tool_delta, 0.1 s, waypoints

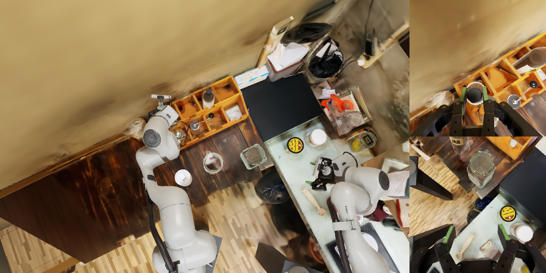R 489 1287 97, -45 88 14, 31 0 95, 83. L -185 1262 396, 2 81 58, 100 -1 -3, 29. Camera 1552, 0 98 21, 100 0 0

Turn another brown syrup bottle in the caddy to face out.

R501501500500500499501 L501500498521500471471
